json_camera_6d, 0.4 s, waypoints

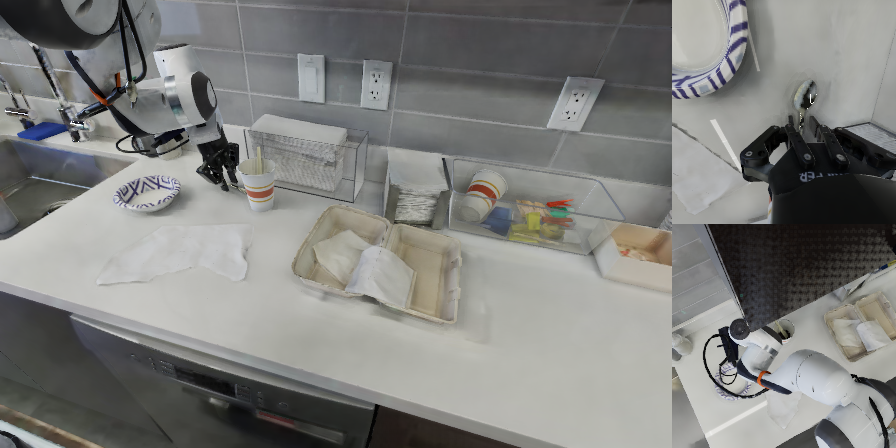R -294 -112 895, 10 71 70, 45 -66 60, 34. Camera 667, 3 -78 -62
{"arm": {"position": [-0.294, -0.112, 0.895], "rotation": [-0.888, -0.259, 0.380, 0.450, -0.660, 0.601], "gripper": 0.034}}

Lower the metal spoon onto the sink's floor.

{"arm": {"position": [-0.294, -0.114, 0.896], "rotation": [-0.888, -0.261, 0.380, 0.451, -0.661, 0.600], "gripper": 0.000}}
